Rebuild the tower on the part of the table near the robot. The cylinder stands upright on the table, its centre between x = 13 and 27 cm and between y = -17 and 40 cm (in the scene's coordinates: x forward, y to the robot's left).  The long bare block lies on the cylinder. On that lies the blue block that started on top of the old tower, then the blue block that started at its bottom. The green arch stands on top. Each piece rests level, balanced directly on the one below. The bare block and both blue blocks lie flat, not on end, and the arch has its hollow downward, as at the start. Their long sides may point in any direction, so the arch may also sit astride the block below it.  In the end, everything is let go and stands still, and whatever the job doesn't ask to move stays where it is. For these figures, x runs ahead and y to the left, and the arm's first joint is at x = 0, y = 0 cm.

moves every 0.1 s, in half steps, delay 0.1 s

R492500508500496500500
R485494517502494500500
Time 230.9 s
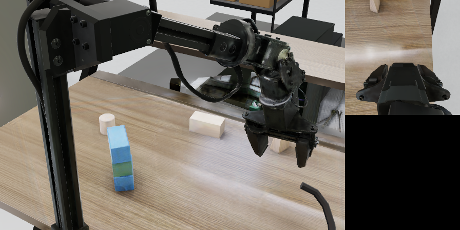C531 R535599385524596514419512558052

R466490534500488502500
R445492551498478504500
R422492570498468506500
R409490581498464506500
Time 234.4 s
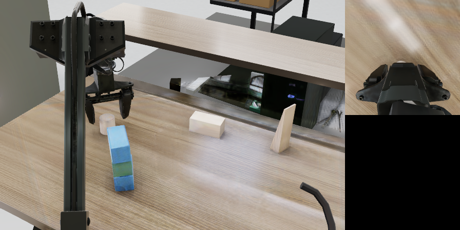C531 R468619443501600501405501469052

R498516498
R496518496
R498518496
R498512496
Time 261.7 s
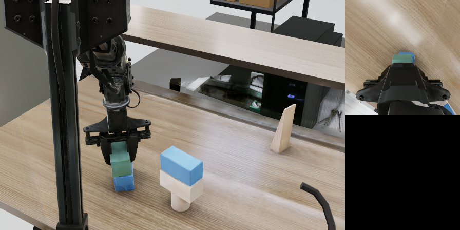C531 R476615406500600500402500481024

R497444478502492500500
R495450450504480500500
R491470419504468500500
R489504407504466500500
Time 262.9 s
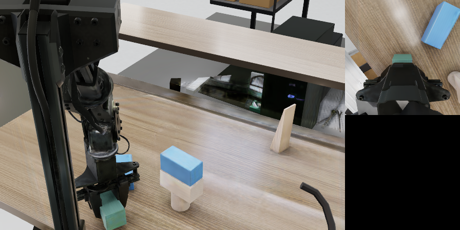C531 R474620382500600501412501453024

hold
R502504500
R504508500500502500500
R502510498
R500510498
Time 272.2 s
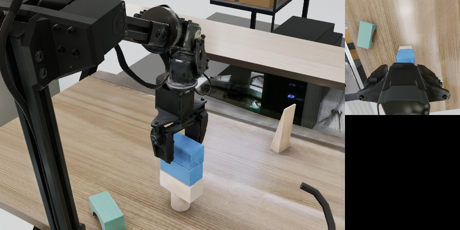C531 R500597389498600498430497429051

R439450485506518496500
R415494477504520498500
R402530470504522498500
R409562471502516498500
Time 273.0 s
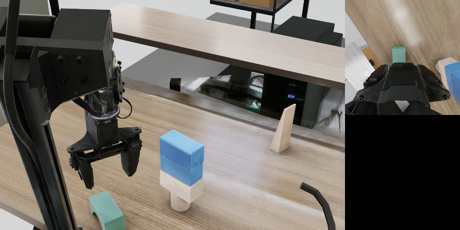C531 R474609382500600502411501454051

R496536494
R500516500
R500504500
hold
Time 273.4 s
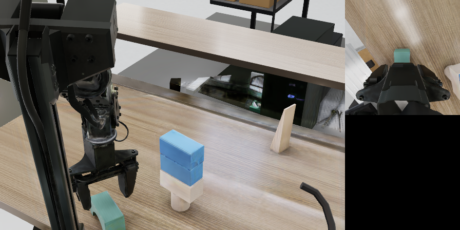C531 R474614381500600500412500453051

hold
R500512502
R502524502
R502526500
R502520500
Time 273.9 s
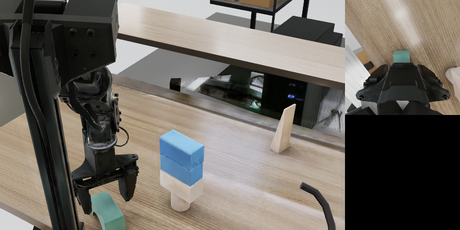C531 R474617382500600501412500453051

R502516500
R504516498
R504516498
R502516500
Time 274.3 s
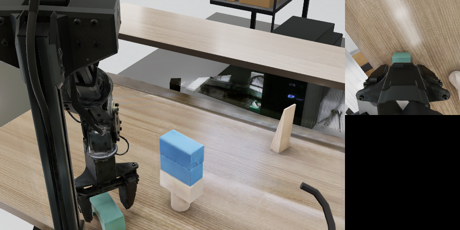C531 R474621382500600501412500453051

R502512500
R502506498
hold
hold
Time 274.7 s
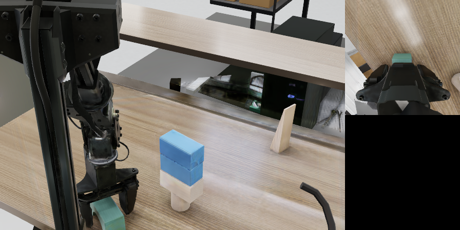C531 R473622382500600500412500453051

hold
R500500502502500498468
R500500502502500498468
R500500500500500500481
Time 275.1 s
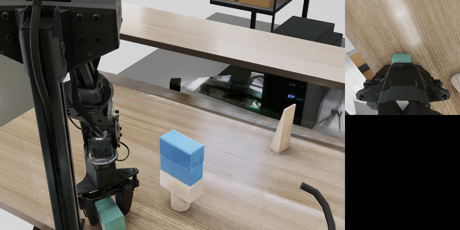C531 R474622382500600501412501452027

R500500500500500500493
R500500500500500500495
R500500500500500500495
R500500500500500500495
R500488500500500500505
R500476500
R502446502
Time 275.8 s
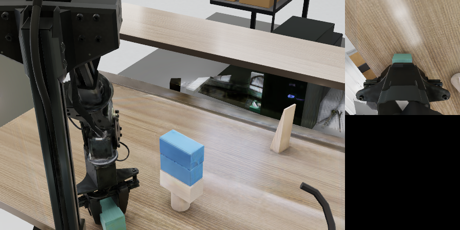C531 R474622381500600499412500452024

R506418506
R519392517508494500500
R533378520508488500500
R559384527510486501500
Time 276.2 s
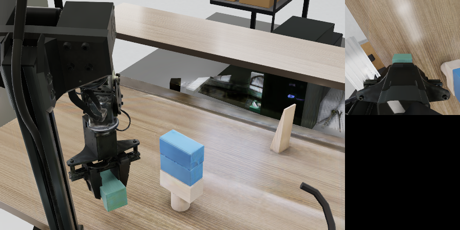C531 R476606381500600496415498448024

R578396530510482499500
R592426531506482498500
R598450530504480500500
R581486521500488502500
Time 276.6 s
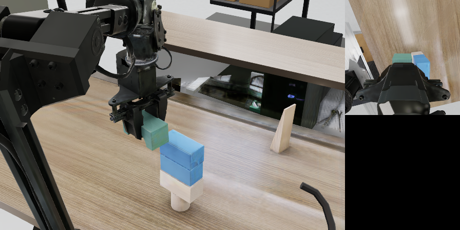C531 R493587388502600502429503429024

R559510515500496502500
R530524508
R512526503
R502516500
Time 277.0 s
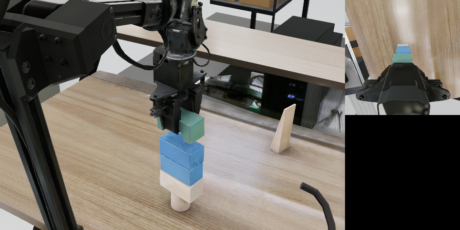C531 R500589390502600501431502428024

R498506500
hold
hold
R500504500
R500508500
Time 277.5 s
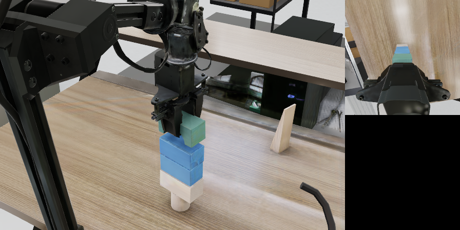C531 R500590390501600501431502428024

R500510500
R500510500
R500510500
R500510500
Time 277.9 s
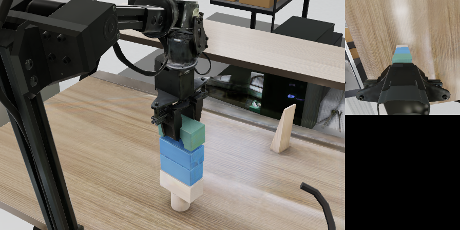C531 R500592390501600501431502428024

R500506500
hold
hold
hold
R500502500498500502528
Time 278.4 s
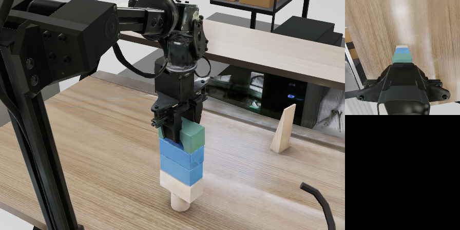C531 R500593390501600502431502428024

R500500500500500502528
R500500500500500500517
R500496500
R500486500
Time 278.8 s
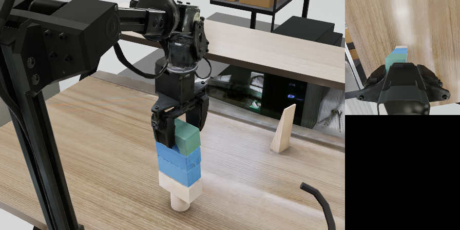C531 R500593390500600501431501428051

R500476500
R500458500
R502440502
R502438502
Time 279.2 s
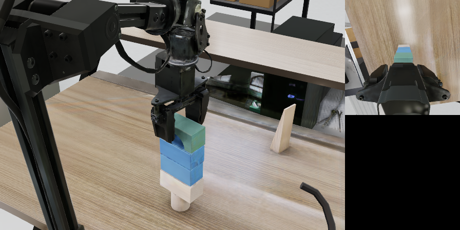C531 R500589390499600499431498428051

R500442502
R500464500
R500482500
R498490498
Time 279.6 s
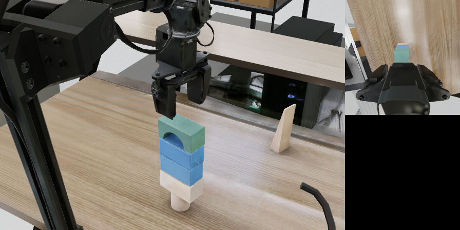C531 R501582390499600500431500428051

R498490498
R498490498
R500490498
R500494500
hold
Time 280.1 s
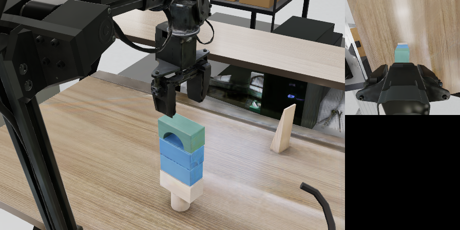C531 R500581390500600501431500428051

hold
hold
hold
hold
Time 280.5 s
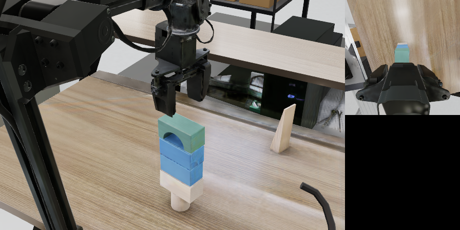C531 R500581390500600501431501428051

hold
hold
hold
hold
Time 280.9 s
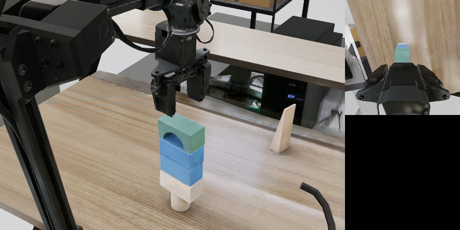C531 R500581390500600501431501428051

hold
hold
hold
hold
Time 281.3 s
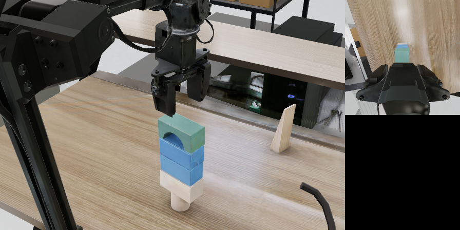C531 R500581390500600501430501428051

done
